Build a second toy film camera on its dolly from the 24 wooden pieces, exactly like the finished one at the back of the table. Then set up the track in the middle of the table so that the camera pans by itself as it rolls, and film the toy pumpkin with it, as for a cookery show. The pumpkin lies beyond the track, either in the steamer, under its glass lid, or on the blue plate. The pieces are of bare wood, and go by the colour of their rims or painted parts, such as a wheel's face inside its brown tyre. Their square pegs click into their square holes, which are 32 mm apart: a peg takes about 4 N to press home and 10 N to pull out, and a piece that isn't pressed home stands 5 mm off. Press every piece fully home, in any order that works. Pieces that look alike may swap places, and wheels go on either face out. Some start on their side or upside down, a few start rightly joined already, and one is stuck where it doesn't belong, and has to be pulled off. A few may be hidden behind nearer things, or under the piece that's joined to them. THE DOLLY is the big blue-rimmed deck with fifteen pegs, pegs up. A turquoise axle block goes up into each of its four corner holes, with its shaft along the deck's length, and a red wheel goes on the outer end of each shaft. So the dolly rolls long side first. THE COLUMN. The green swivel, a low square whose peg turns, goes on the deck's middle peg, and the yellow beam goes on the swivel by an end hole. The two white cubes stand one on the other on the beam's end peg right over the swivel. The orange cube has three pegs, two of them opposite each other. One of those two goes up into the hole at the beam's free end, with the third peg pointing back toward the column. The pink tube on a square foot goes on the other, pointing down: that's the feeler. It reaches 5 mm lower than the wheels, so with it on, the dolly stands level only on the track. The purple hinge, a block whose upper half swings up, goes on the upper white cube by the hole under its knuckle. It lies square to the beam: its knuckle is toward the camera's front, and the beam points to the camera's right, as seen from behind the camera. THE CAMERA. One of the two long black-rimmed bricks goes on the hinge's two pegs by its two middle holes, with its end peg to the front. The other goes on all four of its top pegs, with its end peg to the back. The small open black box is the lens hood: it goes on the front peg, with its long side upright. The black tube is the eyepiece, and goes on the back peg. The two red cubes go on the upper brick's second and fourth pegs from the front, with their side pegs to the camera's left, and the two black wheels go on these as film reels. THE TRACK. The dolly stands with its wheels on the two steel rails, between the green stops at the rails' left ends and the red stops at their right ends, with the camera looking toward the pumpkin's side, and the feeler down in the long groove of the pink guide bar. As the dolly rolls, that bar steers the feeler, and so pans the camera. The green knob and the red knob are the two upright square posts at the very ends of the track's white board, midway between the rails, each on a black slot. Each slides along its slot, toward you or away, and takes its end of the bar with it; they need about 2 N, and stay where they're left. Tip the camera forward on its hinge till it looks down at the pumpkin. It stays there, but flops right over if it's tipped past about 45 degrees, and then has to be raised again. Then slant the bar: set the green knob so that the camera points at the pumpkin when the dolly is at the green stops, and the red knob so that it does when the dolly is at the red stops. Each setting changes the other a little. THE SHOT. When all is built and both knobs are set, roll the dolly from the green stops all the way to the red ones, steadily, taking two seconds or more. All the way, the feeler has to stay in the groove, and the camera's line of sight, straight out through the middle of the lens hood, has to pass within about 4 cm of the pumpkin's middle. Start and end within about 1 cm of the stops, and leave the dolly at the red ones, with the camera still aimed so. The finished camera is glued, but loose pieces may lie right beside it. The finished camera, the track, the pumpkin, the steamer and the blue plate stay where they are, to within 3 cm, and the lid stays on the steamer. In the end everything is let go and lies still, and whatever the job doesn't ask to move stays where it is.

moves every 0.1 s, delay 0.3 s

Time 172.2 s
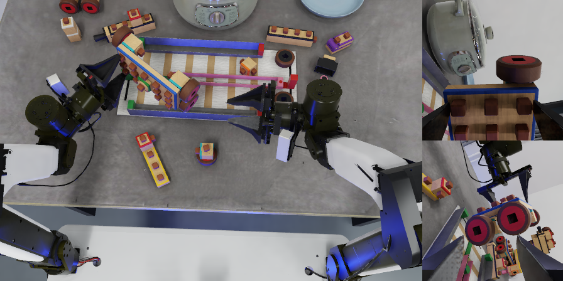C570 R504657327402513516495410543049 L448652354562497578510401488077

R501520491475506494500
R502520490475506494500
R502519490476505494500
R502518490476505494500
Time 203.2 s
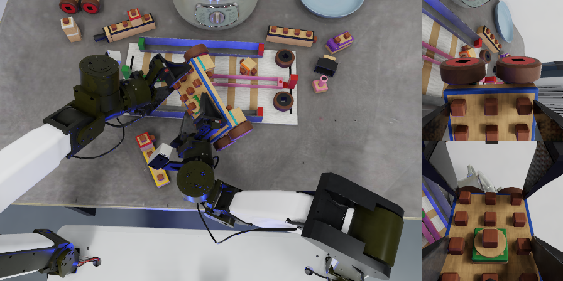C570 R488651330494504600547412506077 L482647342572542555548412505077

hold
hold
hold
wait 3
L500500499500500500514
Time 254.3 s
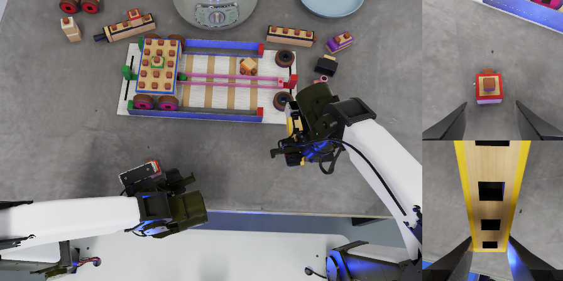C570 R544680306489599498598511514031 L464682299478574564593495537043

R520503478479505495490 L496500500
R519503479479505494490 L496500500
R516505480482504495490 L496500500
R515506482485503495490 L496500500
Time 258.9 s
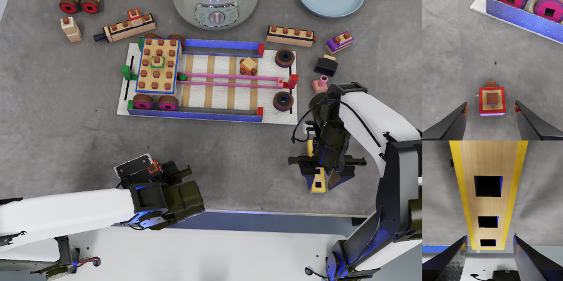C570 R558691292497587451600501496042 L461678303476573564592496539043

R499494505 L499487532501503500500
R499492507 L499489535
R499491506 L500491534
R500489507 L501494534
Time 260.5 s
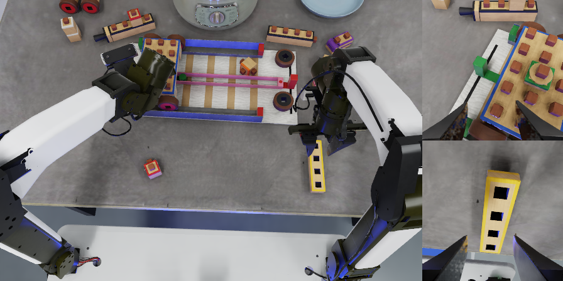C570 R557681311497593465600505506042 L453667355474572564593500538043

R494501539514492505527 L499496540
R494500538514493505515 L499498537
R493500539514493505500 L499501535501502500500
R492500540515492506500 L498502538
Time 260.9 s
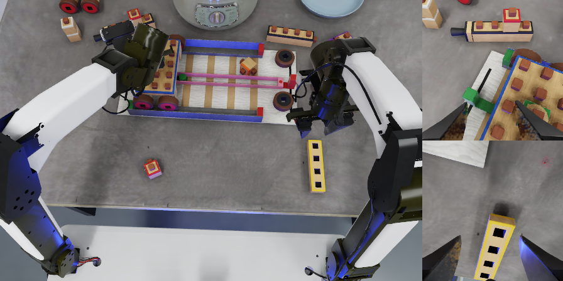C570 R556682324496598479598508517060 L451665369474571565593499537043

R492500538514492506500 L499502536
R492499540514492506500 L498505535
R492499542515492506500 L498509537
R492498539514492506500 L499511534
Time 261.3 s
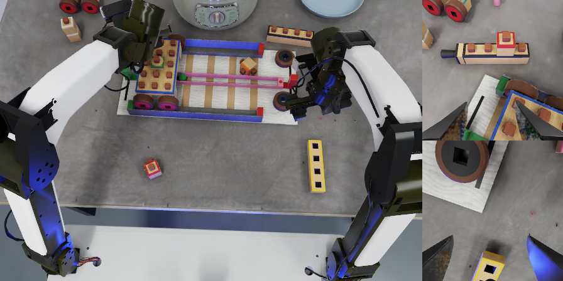C570 R555683335494599492596508526069 L450665381474571566593500537043

R492498540515492506500 L499513529500503500500
R491498543516491506500 L499513528
R492498540515492506500 L501512524
R492497541515492506500 L503510518
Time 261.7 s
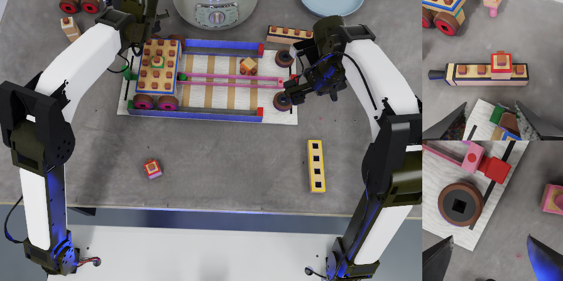C570 R553683349488599508592508537069 L447668395474571565593500537043

R491496541515491506500 L503508514
R491496538514492506500 L503507511
R493496525510494504500 L504506508
R494496522509495504500 L504503506
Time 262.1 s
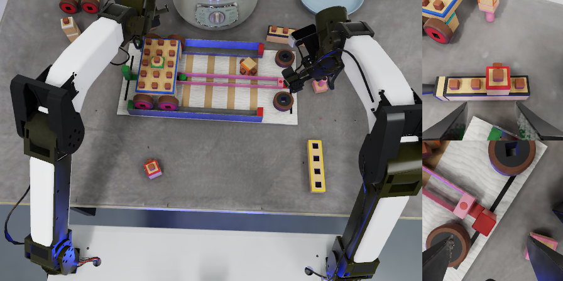C570 R552684362482596522588506547069 L446672402474571566593501536043

R494496522509496504500 L504502505
R494496522509496504500 L504502504
R495495520508496503500 L504503504
R495495518507496503500 L504503504
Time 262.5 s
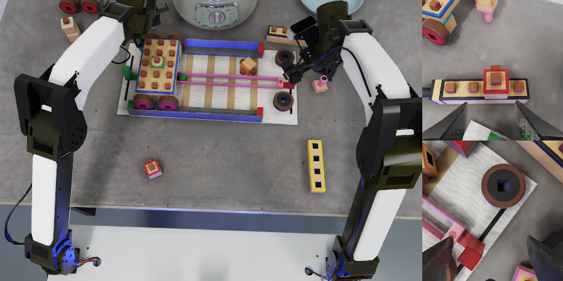C570 R551684370477593530585503553069 L446673403474571566593501536043

R495495515505497503500 L504503504
R496496513505498503500 L504503504
R496496513506498503500 L504503504
R495496514506497503500 L503502504
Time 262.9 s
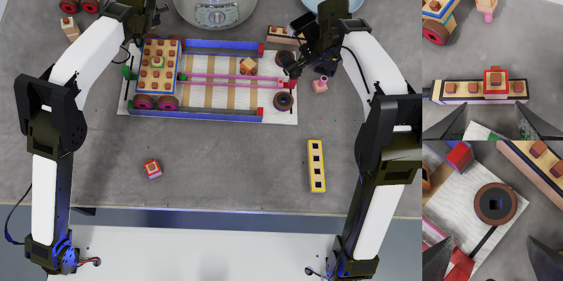C570 R550684375475590535583501556069 L446673403474571566593501536043

R495497513505497503500 L502500503
R496497510504498503500 L502499503
R497495508504499503500 L502500502
R497495507503499502500 L501501502
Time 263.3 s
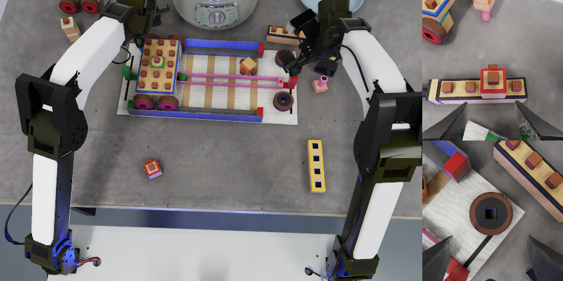C570 R550685378473589537581500558069 L447674404475571566594501535043

R497496506503499502500 L501501502
R497496505503499502500 L502500502
R497496505503499502500 L502501502
R497496506503499502500 L501501501
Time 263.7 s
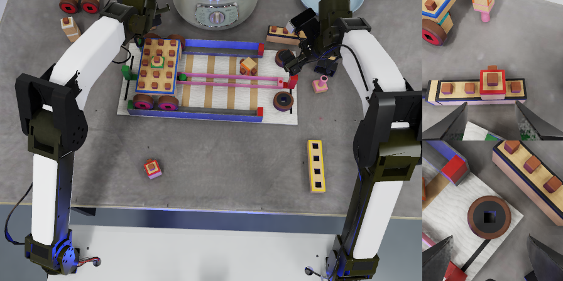C570 R550684379473588538581500558069 L447673404475571566594500535043

R497495506503499502500
R497495506503499502500 L501501502
R497495506503499502500 L501501502
R497495506503499502500 L501501501
R497495506503499502500 L502501501
R498496505 L501501502
R498498503 L501501502
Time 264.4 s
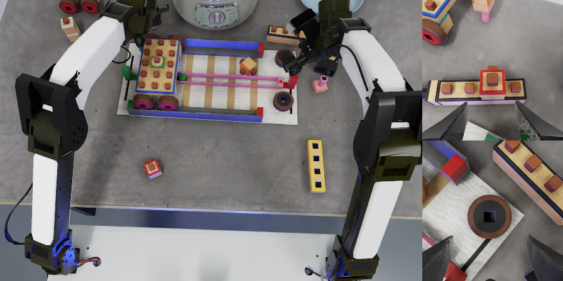C570 R550685379473588538581500558069 L447673404475571566594500535043

L501501501
L502501501
L502501502
L501501502
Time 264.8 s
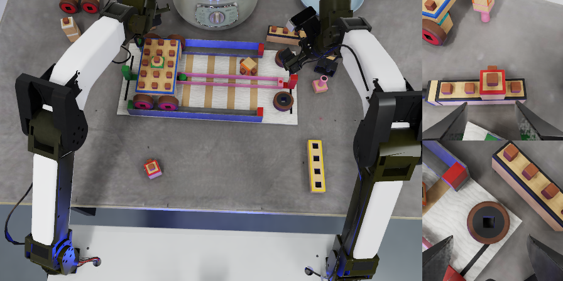C570 R549684380471587540581500559069 L447673404475571566594500535043

hold
hold
hold
hold
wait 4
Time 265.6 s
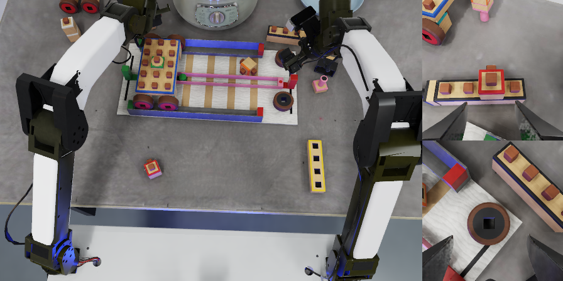C570 R549683380471587540581500559069 L447674404476571566594500535043

hold
R499503501 L499502502
R498506502 L499504504
R496511504 L497509508
R494514506 L495513511501500501500
R493516507 L495514512
R494516508500501501500 L495512512
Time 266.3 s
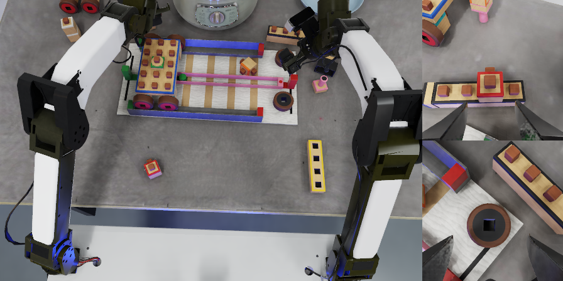C570 R548685381471587540581500559069 L447675406476571566594500535043

R497512508 L496509510
R498510506 L497507508
R499505504 L498504505
R499502502 L499502502
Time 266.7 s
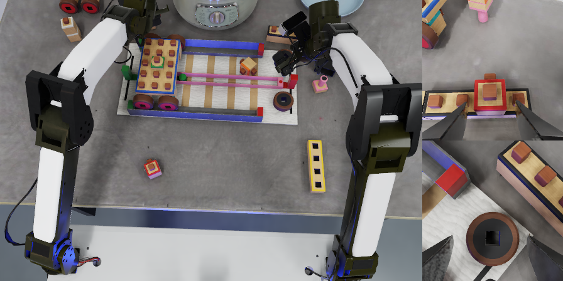C570 R546691383470587539581501559069 L445680410475570567594500535043

hold
hold
R501500500500500499460 L501500500500500500460
R501500500500500499460 L501500500500500500460
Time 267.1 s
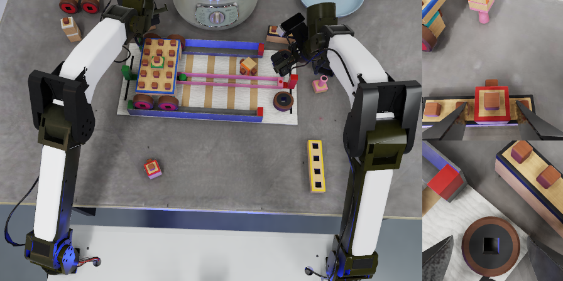C570 R545694385470587540581501559069 L444682412475570567594500535043

R501500500500500499460 L500501500500500500470
R501500500500500499460 L500501499500500500470
R501500500500500499460 L501500500500500500470
R501501500500500499460 L501501500
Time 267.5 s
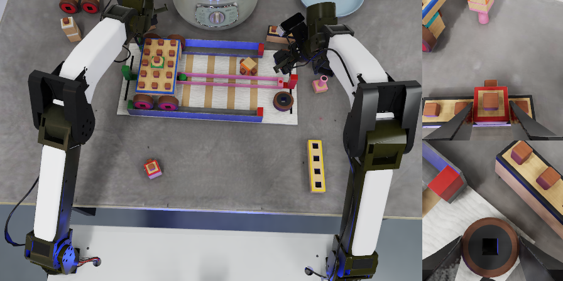C570 R545693385470587540581501559051 L444682412475570567594500535031

R501498499 L500498498
R501495498 L500495498
R501487496 L500488496
R501479495 L499480494
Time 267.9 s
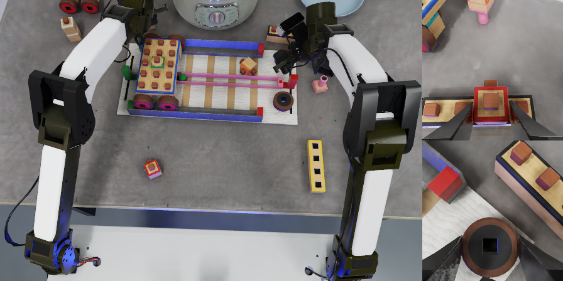C570 R545693385470587540581501559051 L444682412475570567594500535031

R501473495 L499473492
R502473495 L499468494
R501483496 L500476496
R501493498 L500487498
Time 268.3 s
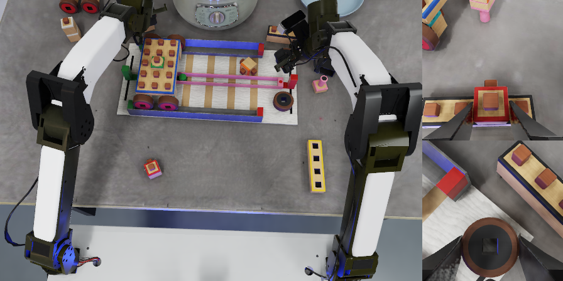C570 R545689383470587539581501559051 L444679410475571566594501534031

R501498499 L500494498
R501498499 L500494499
R501498499 L500494500
R501498500 L500494499
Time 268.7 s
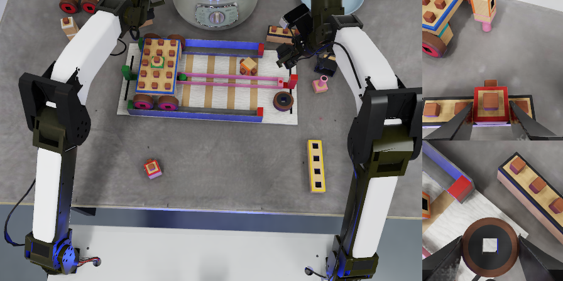C570 R545684383470587540581501559051 L444674410475571566594500534031

R501498500 L500494499
R501498500 L500494500
R501498500 L500494500
R501498500 L500494499
R501498500 L500494499
R501498500 L500494500
R501498500 L501494500
L500494499
L500494499
L500494500
L500494500
L500494499
L500494499
L500495499
L500494499
L500494500
L500494500
L500494499
L500494499
L500494500
R498499497498501501490 L502491497502501501490
R496497495496502502490 L504489494502502502490
R490493489493505504490 L509477487504505504490
R485492485491506506490 L512466482506507505490
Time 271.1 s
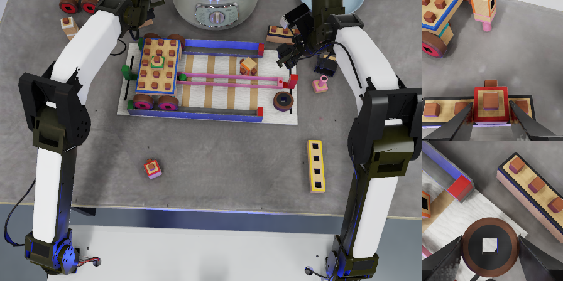C570 R546684382471587539581501559051 L444674409475571566594501534031

R487494487492504506490 L509469488507505504490
R487494487492505507490 L508469488507505505490
R486493485490506507490 L508471482506506506490
R482490483489507508490 L510466478507507507490
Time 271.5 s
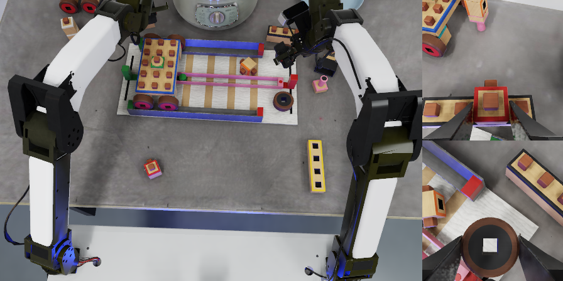C570 R543681379469589535583508555051 L447667404478568570596503527031

R486493487493505506490 L508471488507505504490
R488494487492505506490 L508473487506505505490
R487493485491506507490 L508474481506506506490
R483492482489507508490 L512467476507508507490
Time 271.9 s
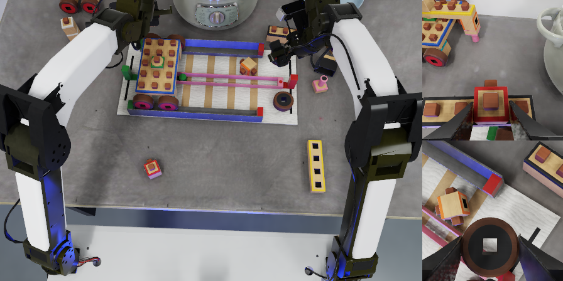C570 R539678375465589529586518548051 L450660398480563575598507519031

R487494487492504506490 L510471486507505504490
R487494487492505506490 L508475485507505505490
R485492485490506507490 L509477479506507507490
R482489482489507508490 L513470475508508507490
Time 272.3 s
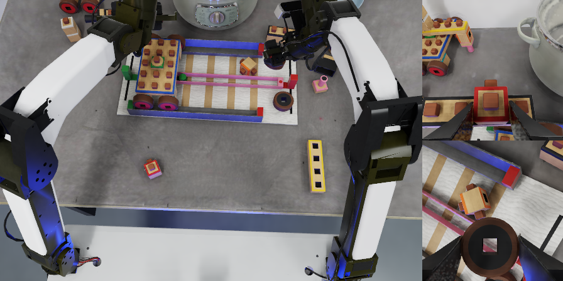C570 R534674370460589522587530538051 L455650390485557581599513510031

R481488480488507509490 L516467474510510507490
R481488480488508509490 L515472472509510508490
R483490482489507508490 L513477475508509507490
R482489481488508509490 L515480474509509507490
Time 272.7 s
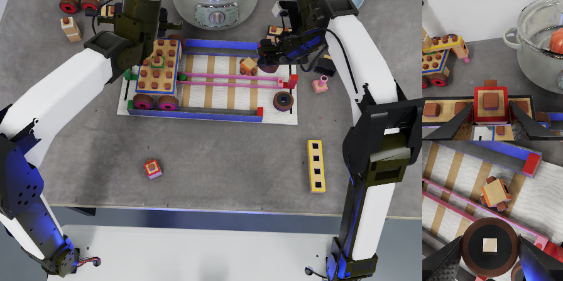C570 R528671365455588516587540528051 L460643382490550586598520500031

R481489479486508509490 L516483471510510508490
R483491482488507508490 L513485475509509507490
R483490481488507508490 L514487475509509506490
R482488480487508509490 L515491471509510507490
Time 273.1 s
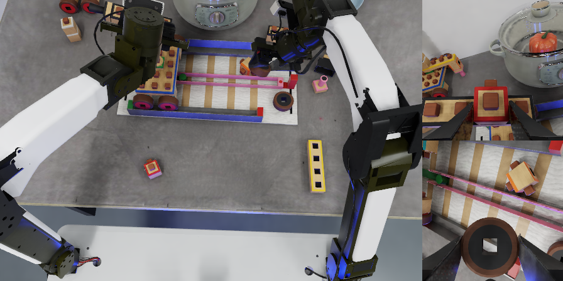C570 R522666359447584510585552513051 L466637372498542591595530488031

R484490482489507508490 L514493475508509506490
R483490482489507508490 L514496476509509505490
R482489482488508508490 L515501473510510506490
R483489484489507508490 L514501475508509505490
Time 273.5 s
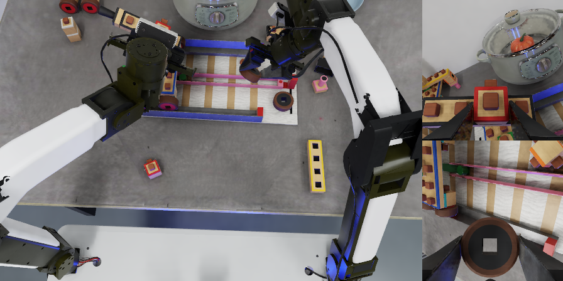C570 R516662353439579504579561498051 L472636361508534594589540478031

R484489484489507508490 L514502476509509505490
R484490484489507508490 L514505474509509505490
R483489484489506507490 L515508474509509505490
R483491485491506507490 L514508475509509504490
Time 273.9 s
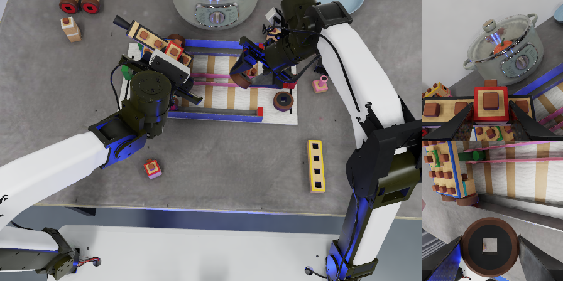C570 R510657347432574500572567483051 L478640351518527595581550470031

R484494486492505506490 L513510474509509504490
R484495488493505505490 L513510476508509504490
R489497492495503504490 L509504484506506502490
R491499493496502503490 L507502487505504501490
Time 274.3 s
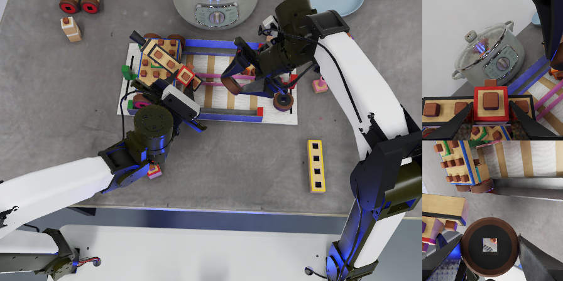C570 R504654341426568498565570469051 L483647341528521593572560465031

R492500494497501502490 L507503487505504501490
R492500494 L506506488505504501490
R493500495498501502490 L504503490504503501490
R495501496 L503500491503503500490
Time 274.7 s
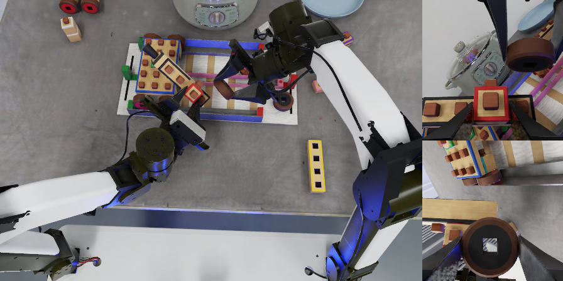C570 R500653338424565497561570463051 L487651334535517592565566462031

R495500497 L502499493503502499490
R495500497 L502500494503502499490
R496501496 L503500494502502499490
R496502496 L502499494502502499490
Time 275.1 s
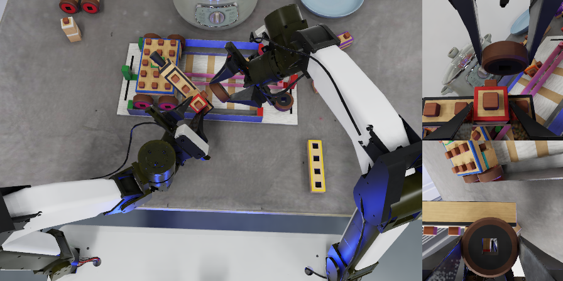C570 R498653337423564497560570461051 L489654331539516591562569462031

R496502497 L502500494502502500490
R497502498 L501499495
R498501499 L501497497
L500496498
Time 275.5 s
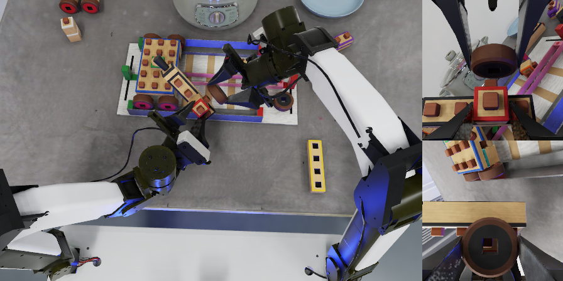C570 R497653336423563497559570461051 L490656329541515590560570462031

L499496498
L499496498
L499496499
L498496499
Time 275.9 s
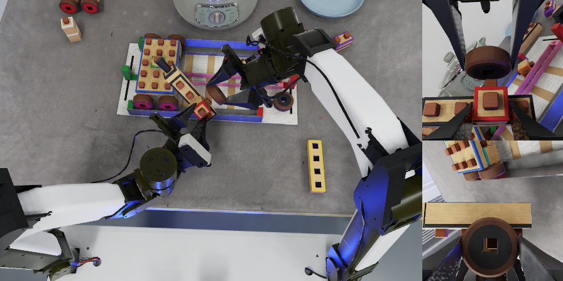C570 R497653336423563497559570461051 L491657328542515590559571461031

L498496499
L498496499
L498495499
L498495499
L499496499
L499496499
L499496499
L499497499
L499497499
L499496499
L499497499
L499497499
L499497499
L499497499
L499497499
L499497499
L499497499
L499498499
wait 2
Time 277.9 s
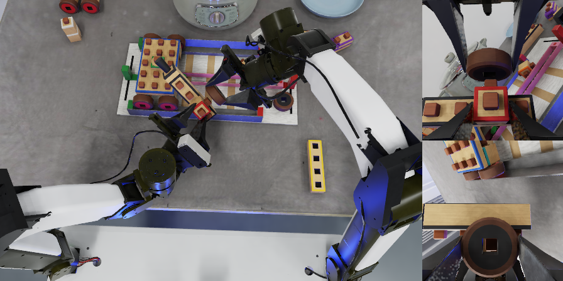C570 R497653336423563497559570461051 L490656328542514590559571462031

hold
R500500499
hold
R499500499
R498500498501499500490
R498500498
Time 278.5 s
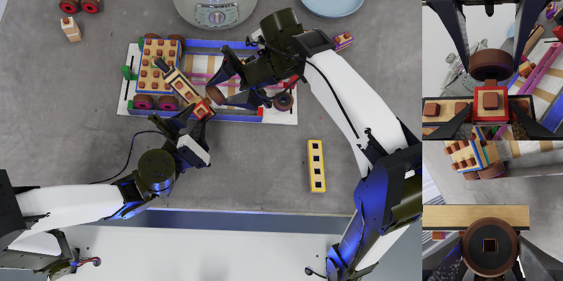C570 R497654336423563497559570461051 L490656328542513590559571462031

hold
hold
hold
hold
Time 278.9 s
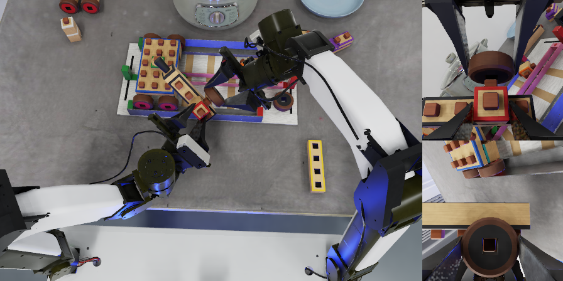C570 R496654335423563496559571461051 L490656328542513590559571462031

hold
R499500500
R499501499
R498501499
R498501499
R498502499
R498503500500500499490
R498503500
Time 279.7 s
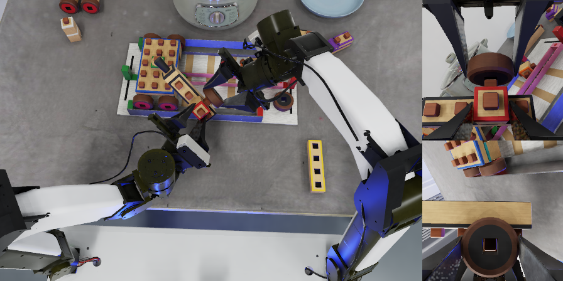C570 R495654334422563496559571462051 L490656328542513590559571462031

R498503500499500500490
R498503500
R499502500
R500503500
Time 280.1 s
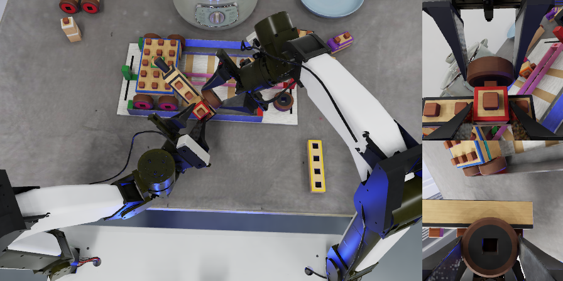C570 R494654334422563496560571463051 L490656328542513590560571462031

R500504500
R500503502
R499503503
R499502503
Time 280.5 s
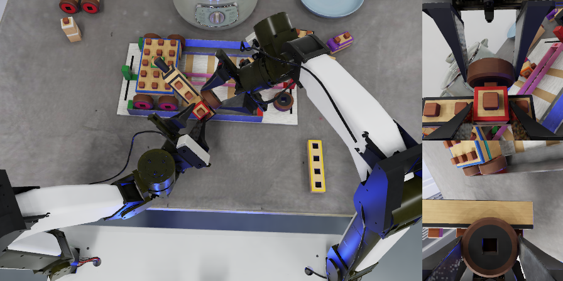C570 R494654334422563496559571463051 L490656328542513590560571462031

R499501503
R500500502
R500499500
R501499499
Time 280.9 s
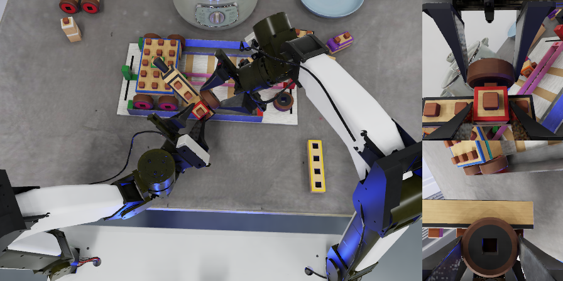C570 R494654334422562495559571462051 L490656328541513590560571462031

R502500498
R502501498
R502502499
R501503501
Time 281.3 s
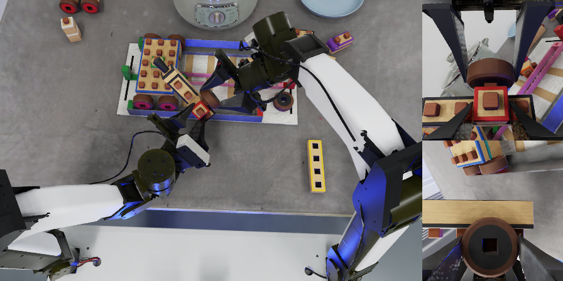C570 R494654334422563495560571462051 L490656328541513590560571462031

R501503502
R500502501 L500499501
R499501501 L500498501501500499490
R497501499499499500490 L502496500501501498490
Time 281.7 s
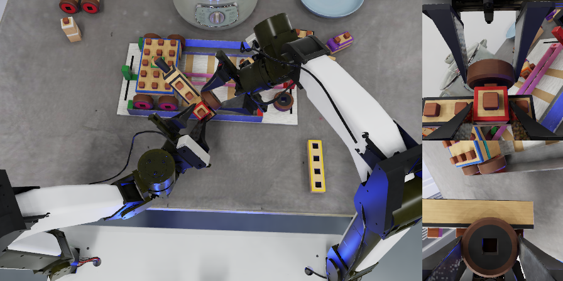C570 R494654333422563496559571462051 L490656328542513590559571461031

R496502496498498500490 L504493500501502497490
R496503496 L504494500501502498490
R495503493497498500490 L506492499502503497490
R494503491497498500490 L508489499502503496490
R494503491496498500490 L509489499502504496490
R493503490496497501490 L510487499503504495490
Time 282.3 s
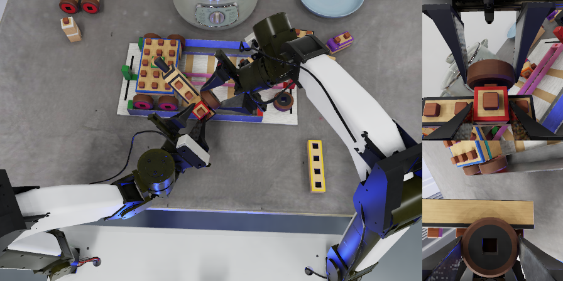C570 R494654334422563496560571463051 L490656328542513590560571462031

R492503488495497501490 L512484498503505494490
R493503488495497501490 L512484498503505494490
R492503486495497501490 L513483498503506494490
R490504484494496501490 L515480498504507493490
